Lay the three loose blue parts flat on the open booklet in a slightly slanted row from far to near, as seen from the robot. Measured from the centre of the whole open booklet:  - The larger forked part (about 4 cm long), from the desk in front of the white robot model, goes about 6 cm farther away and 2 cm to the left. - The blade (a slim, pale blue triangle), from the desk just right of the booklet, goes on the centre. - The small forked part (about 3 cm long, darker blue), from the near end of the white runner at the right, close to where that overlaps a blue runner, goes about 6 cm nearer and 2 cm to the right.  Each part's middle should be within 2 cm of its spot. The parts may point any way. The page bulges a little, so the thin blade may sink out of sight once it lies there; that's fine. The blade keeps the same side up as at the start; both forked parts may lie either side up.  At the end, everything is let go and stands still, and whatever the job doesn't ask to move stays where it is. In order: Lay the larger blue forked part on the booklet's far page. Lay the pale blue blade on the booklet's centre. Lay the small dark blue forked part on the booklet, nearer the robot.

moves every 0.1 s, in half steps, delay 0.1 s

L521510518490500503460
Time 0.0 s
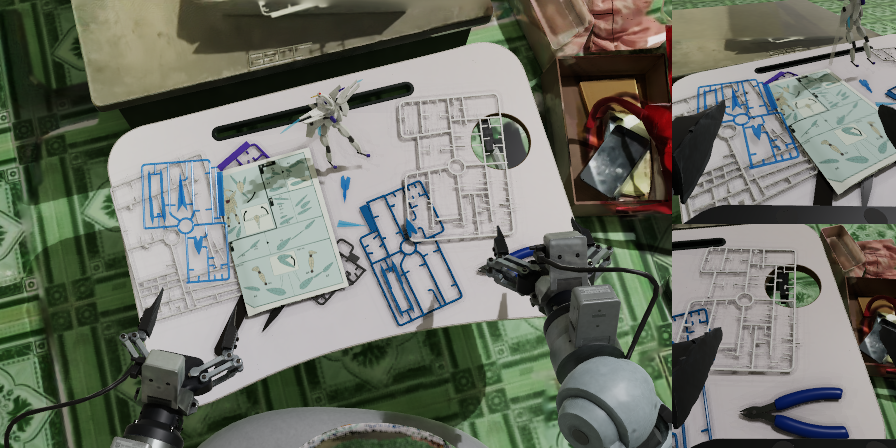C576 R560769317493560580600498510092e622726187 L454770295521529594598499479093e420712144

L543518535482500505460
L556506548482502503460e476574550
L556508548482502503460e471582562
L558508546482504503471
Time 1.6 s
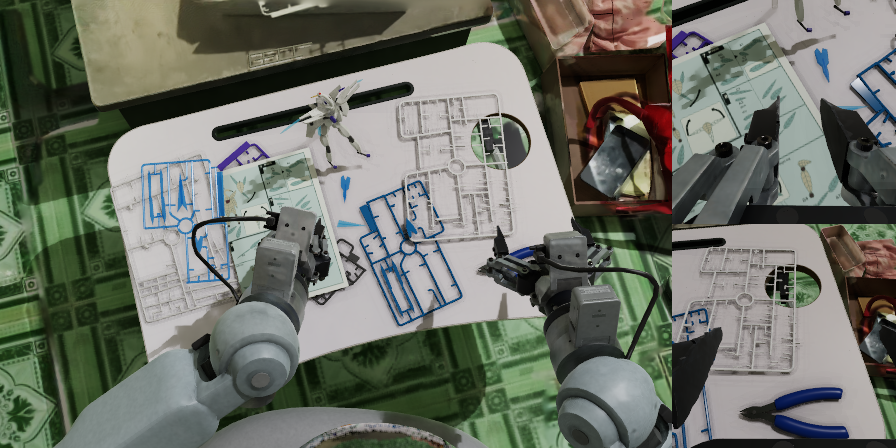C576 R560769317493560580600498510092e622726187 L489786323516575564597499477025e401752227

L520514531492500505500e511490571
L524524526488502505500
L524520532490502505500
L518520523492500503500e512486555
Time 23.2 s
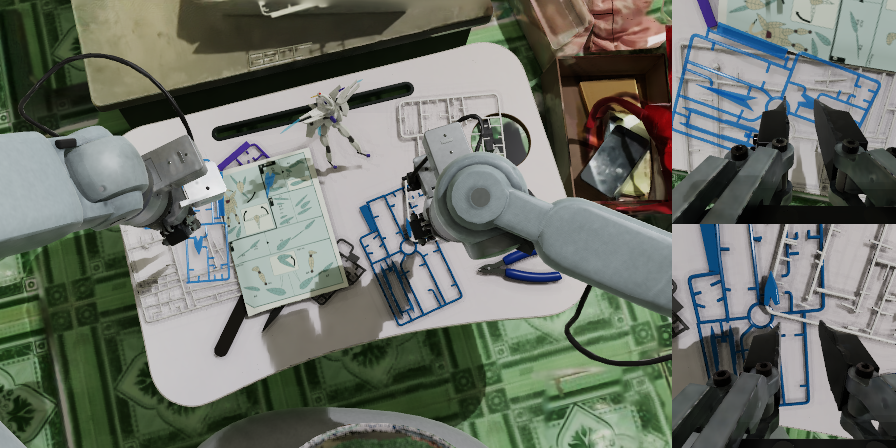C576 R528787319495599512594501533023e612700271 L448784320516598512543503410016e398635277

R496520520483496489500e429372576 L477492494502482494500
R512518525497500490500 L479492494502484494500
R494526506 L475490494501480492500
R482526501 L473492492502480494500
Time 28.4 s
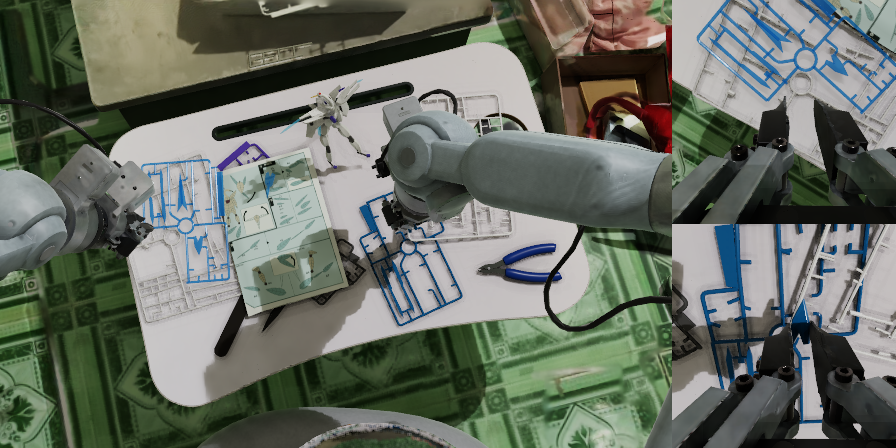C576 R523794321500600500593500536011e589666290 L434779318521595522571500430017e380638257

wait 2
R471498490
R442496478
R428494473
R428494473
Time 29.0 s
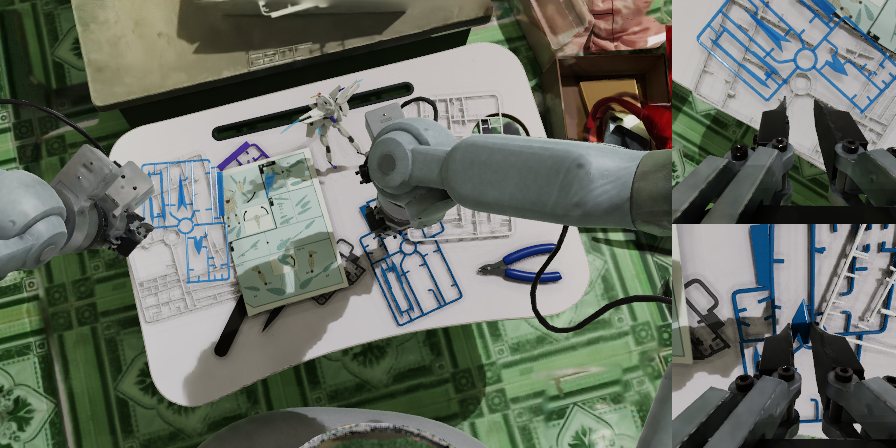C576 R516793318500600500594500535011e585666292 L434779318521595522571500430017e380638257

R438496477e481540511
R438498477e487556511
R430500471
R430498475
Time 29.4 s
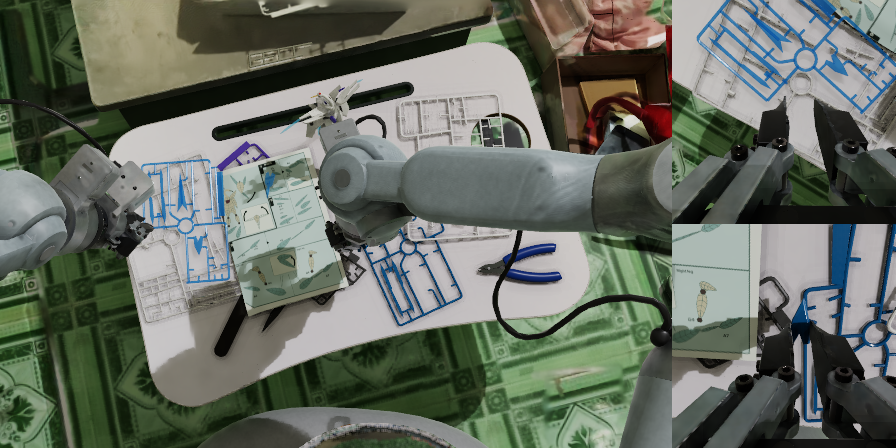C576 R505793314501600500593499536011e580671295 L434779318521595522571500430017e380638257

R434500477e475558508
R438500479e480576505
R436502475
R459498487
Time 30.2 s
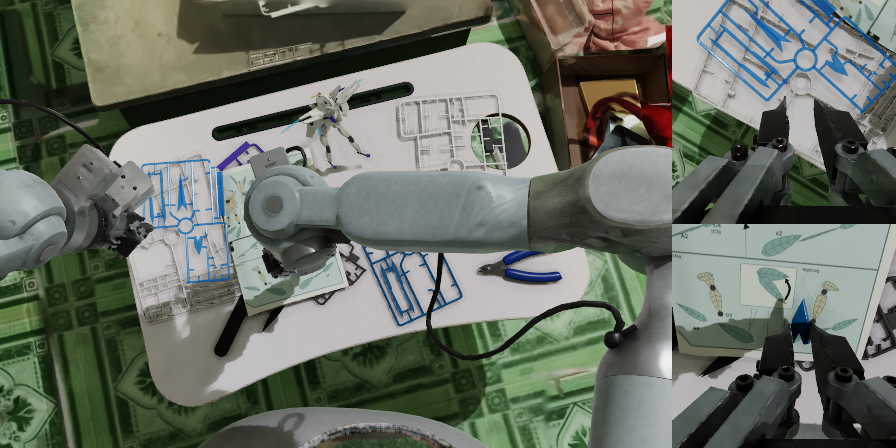C576 R484795306500600500593500536011e569690297 L434779318521595522571500430017e380638257

R484508499
R490506501e500532494
R494508500e503536492
R494512496
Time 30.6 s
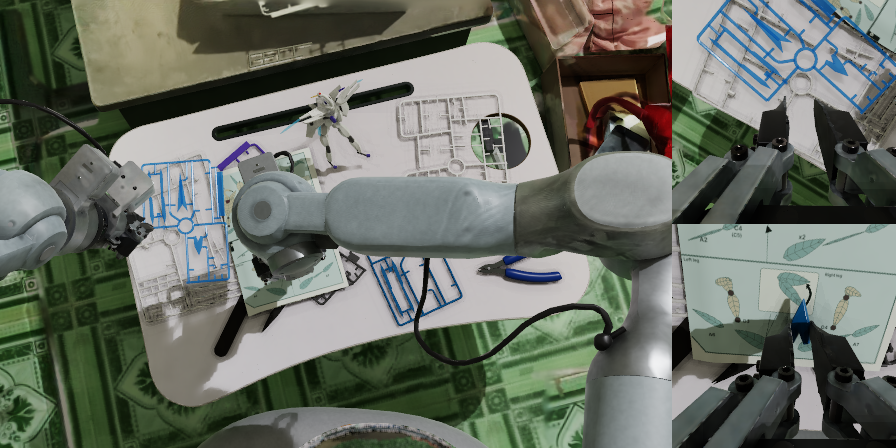C576 R482796305500600500593500536011e567694297 L434779318521595522571500430017e380638257

R494512500
R492512501
R494508498
R500506498e504516496
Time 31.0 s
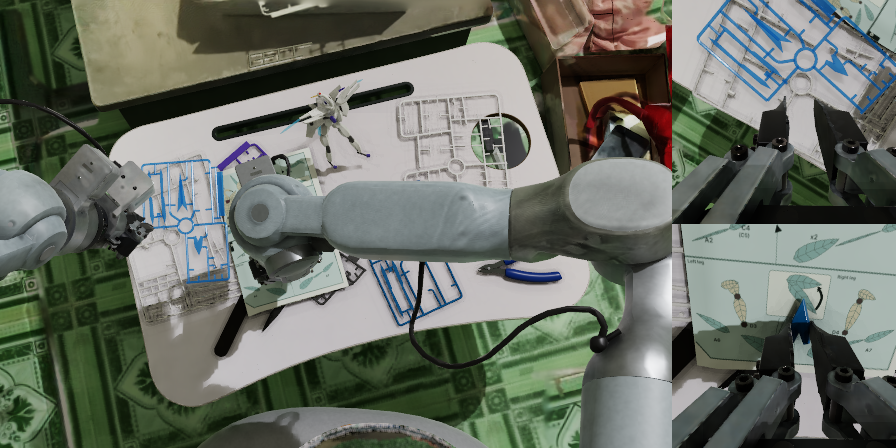C576 R480798305500600500593500536011e567698296 L434779318521595522571500430017e380638257

Re504514496
hold
R500498504
hold
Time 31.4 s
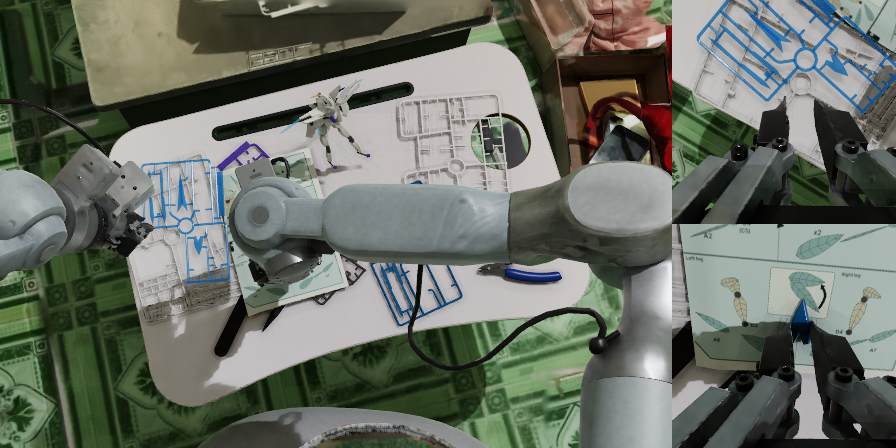C576 R480799304500600500593500536011e567699296 L434779318521595522571500430017e380638257

hold
hold
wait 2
R500500500500500500509
R500500500500500500509
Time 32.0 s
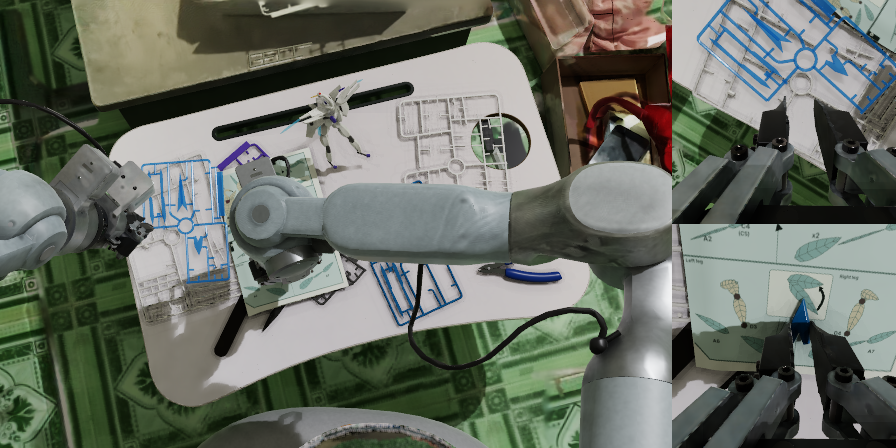C576 R480799305500600500593500536011e567699296 L434779318521595522571500430017e380638257

R500500500500500500507
hold
hold
hold
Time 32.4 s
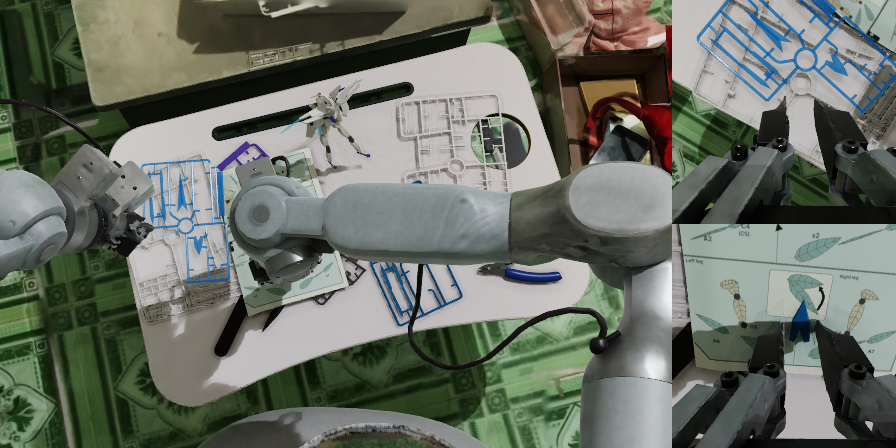C576 R480799305500600500593500536019e567699296 L434779318521595522571500430017e380638257

hold
R502478500
R504458500
R518434501
R536424497
R556424498
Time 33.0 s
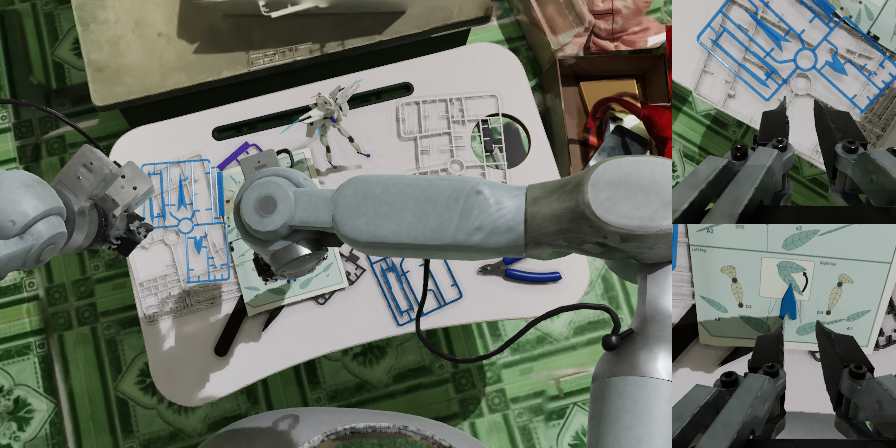C576 R484790304500600500593500536019e571695296 L434779318521595522571500430017e380638257

R566428495
R566438493
R556446494
R523472488
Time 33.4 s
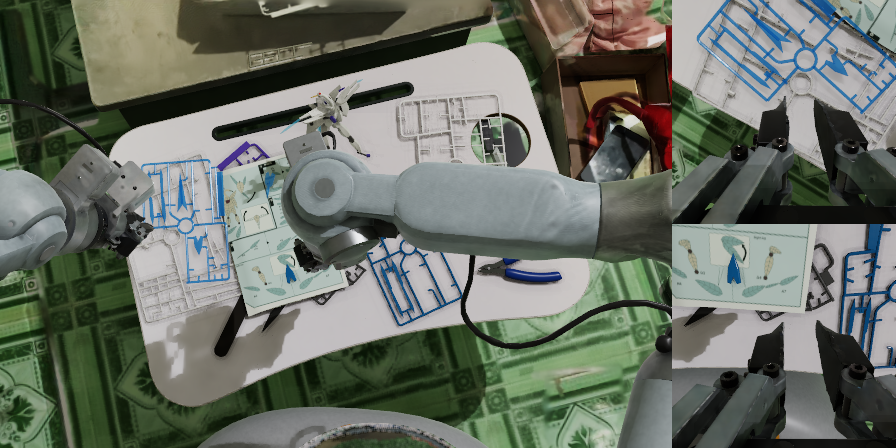C576 R498776305501600501593499536019e584690293 L434779318521595522571500430017e380638257

R499492490
R496498494
R498500496
R498500496
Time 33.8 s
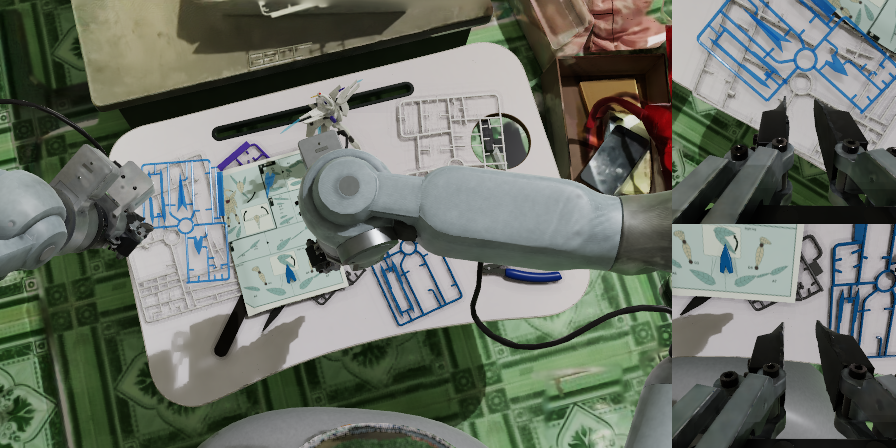C576 R499774304500600501593500536019e588695290 L434779318521595522571500430017e380638257

R498500496
R498500496
hold
hold
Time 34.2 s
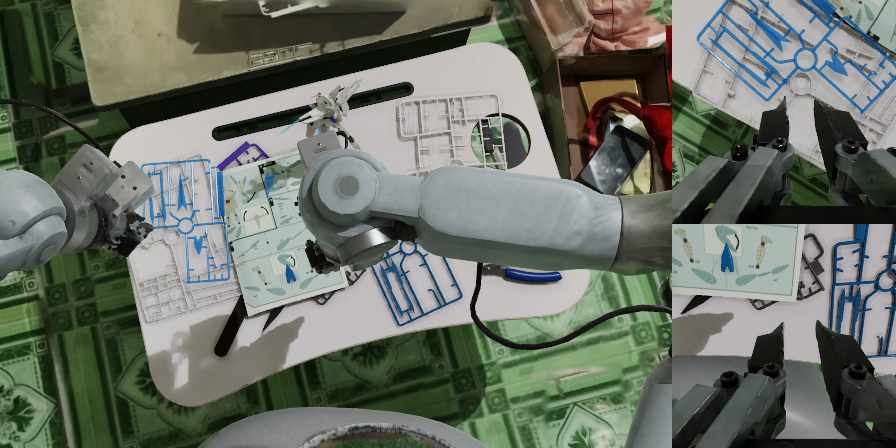C576 R499774304500600501593500536019e588695290 L434779318521595522571500430017e380638257

hold
hold
hold
hold
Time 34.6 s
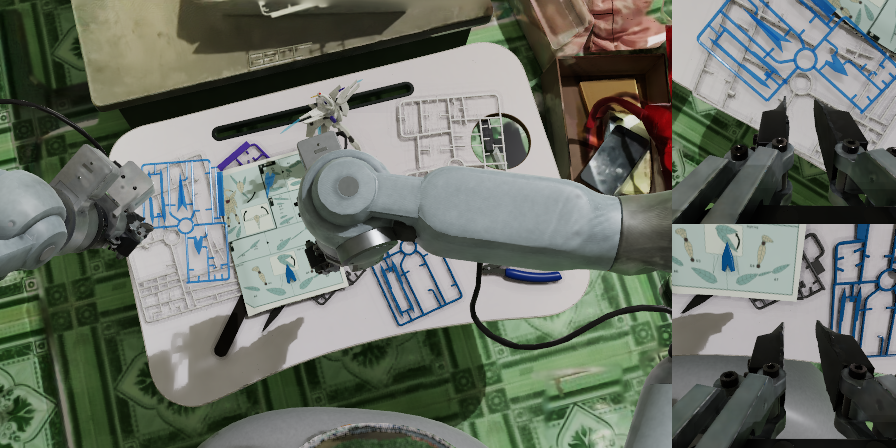C576 R499774304500600501593500536019e588695290 L434779318521595522571500430017e380638257

hold
hold
hold
hold
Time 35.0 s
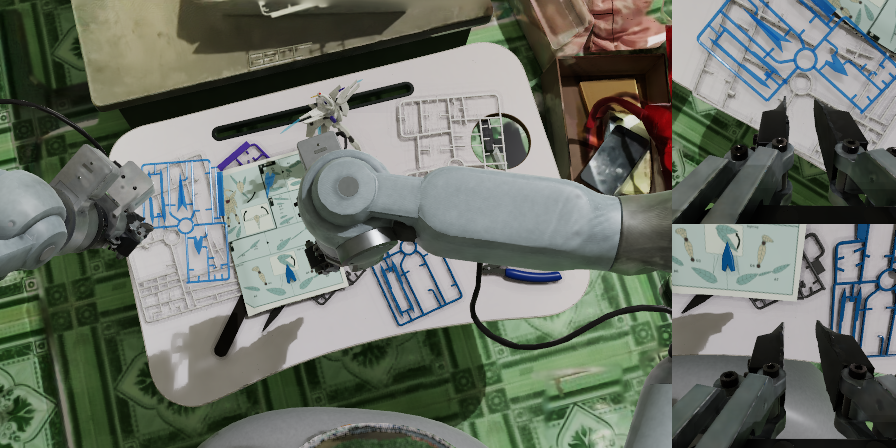C576 R499774304500600501593500536019e588695290 L434779318521595522571500430017e380638257

done
